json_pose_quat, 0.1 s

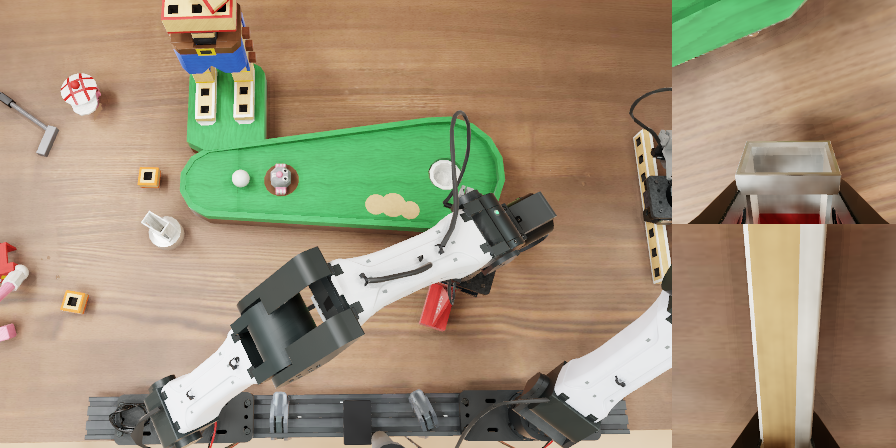R 305 -487 17, -1 1 -100, -3 -100 -1, 16. L 208 -142 43, 2 1 -100, -33 -94 -2, 38. Camera 32 22 907, 28 1 -96, -1 -100 -1
{"right": {"position": [0.305, -0.487, 0.017], "rotation": [0.003, -1.000, 0.016, 0.003], "gripper": 0.016}, "left": {"position": [0.208, -0.142, 0.043], "rotation": [0.008, -0.985, 0.169, -0.010], "gripper": 0.038}}

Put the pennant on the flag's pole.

{"right": {"position": [0.309, -0.488, 0.032], "rotation": [-0.004, -1.000, 0.012, -0.007], "gripper": 0.000}, "left": {"position": [0.217, -0.125, 0.084], "rotation": [0.029, -0.976, 0.212, -0.033], "gripper": 0.024}}
